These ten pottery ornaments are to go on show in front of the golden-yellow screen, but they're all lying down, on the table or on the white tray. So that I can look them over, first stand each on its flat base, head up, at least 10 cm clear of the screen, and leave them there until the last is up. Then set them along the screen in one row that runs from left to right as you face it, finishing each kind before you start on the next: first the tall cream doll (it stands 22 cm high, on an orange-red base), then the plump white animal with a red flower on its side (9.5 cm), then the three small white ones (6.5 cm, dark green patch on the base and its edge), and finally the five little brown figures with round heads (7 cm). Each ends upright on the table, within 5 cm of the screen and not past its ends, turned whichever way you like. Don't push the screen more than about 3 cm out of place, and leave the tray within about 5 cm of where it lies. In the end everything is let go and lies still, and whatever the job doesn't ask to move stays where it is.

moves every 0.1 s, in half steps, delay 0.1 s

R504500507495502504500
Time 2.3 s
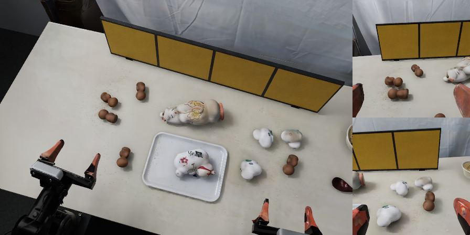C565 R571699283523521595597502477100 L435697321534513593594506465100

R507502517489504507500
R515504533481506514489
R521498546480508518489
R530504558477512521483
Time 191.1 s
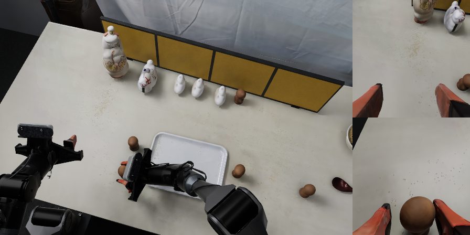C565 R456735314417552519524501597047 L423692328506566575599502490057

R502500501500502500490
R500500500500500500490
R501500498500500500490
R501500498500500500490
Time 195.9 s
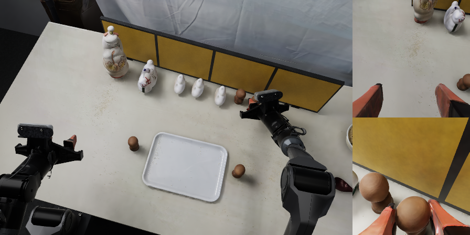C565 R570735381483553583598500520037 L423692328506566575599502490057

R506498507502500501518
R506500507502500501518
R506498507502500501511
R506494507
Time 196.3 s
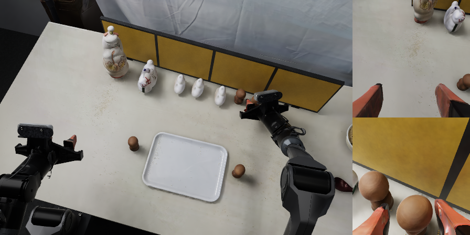C565 R570736381483553583598500520053 L423692328506566575599502490057

R506490507
R503494503
hold
hold
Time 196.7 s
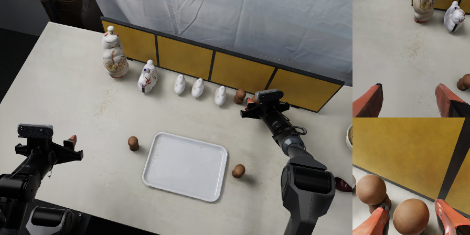C565 R571735382483552584598500520054 L423692328506566575599502490057

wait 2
R502470491
R503440481
R521426438497496497500
R537426401494490491500
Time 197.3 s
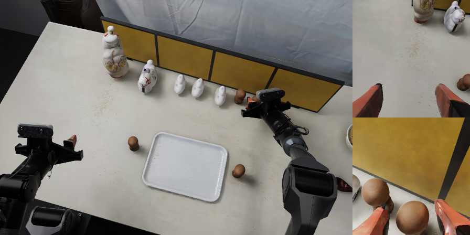C565 R571730380482552583598501521054 L423692328506566575599502490057

R544460364491484490500
R538488344491480488500
R517506334492476492500
R499512330494474493500
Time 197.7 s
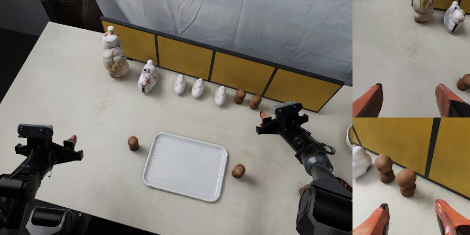C565 R578723359478556580596498528054 L423692328506566575599502490057

R477510332497472497500
R464508336499472498500
R446504341502474501500
R435502344504474505500
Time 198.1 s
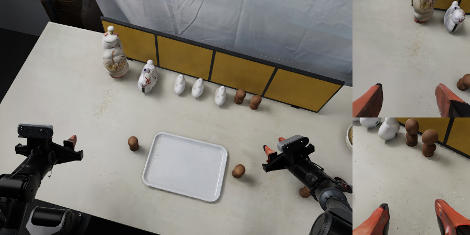C565 R576725332467558575591498541054 L423692328506566575599502490057

R424498359506476507500
R420494375508478508500
R431494405508484506500
R441494429508488506500
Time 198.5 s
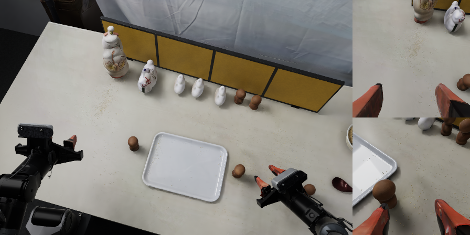C565 R565724309456554572586501551054 L423692328506566575599502490057

R464496460505492503500
R480498479
R491498490
R492500494
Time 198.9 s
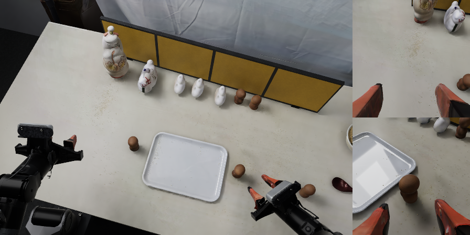C565 R560723303453551572584501555054 L423692328506566575599502490057

R492500494
R492502494
R493502496
R495500497
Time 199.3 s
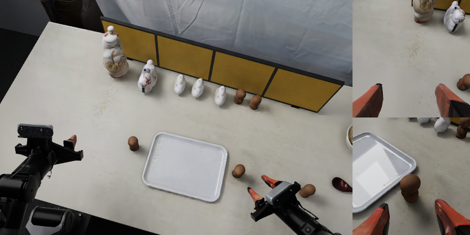C565 R559723303452551572584501555054 L423692328506566575599502490057

hold
hold
hold
hold
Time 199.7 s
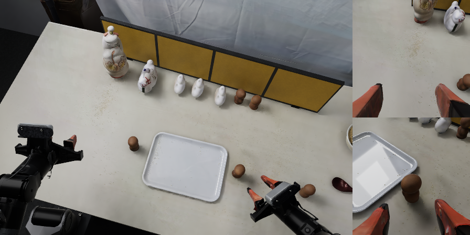C565 R559723303452551572584501555054 L423692328506566575599502490057

R487520520498494501500
R474538540498490501500
R470548556500490500500
R478550562501494498500
R483544559
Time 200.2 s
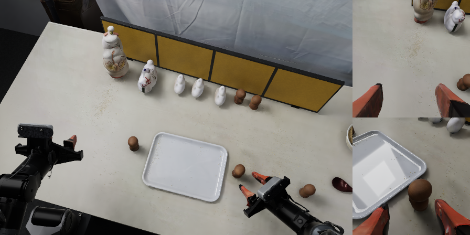C565 R553728307446550568579503561054 L423692328506566575599502490057

R485538552499498496500
R489530542
R491526534
R498520523
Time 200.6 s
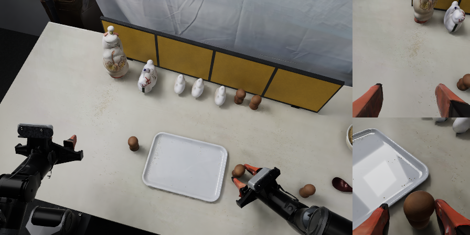C565 R550732314445550567578502563054 L423692328506566575599502490057

R504514514
R506510509499502498495
R508510508499502498495
R508508508499502498490
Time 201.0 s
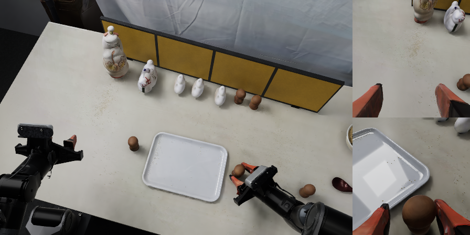C565 R548734316445551566578502563051 L423692328506566575599502490057

R508506508499502498490
R506504507499502498490
R505504503498502499490
R502504501498502499490
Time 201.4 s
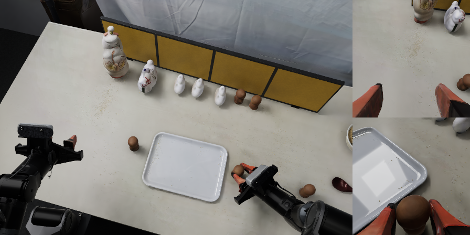C565 R549734316446551567578501562038 L423692328506566575599502490057

R502504499498500499490
R502504499498500499495
R502504499498500499495
R499504498498500501495
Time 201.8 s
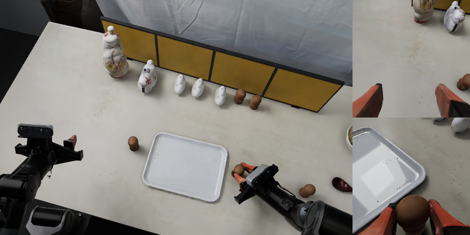C565 R549734317446551567578501562037 L423692328506566575599502490057

R501504498500500500505
R501504498
R499502496
R499502496
R499502496
R499502496
R499502498
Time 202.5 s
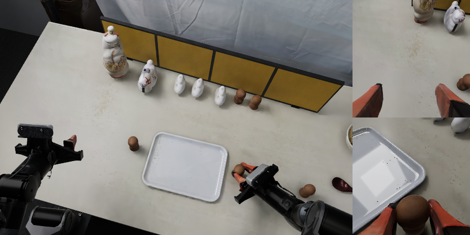C565 R549734317446551567578501562037 L423692328506566575599502490057

hold
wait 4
R498482499
R498460501
R515440523496504499500
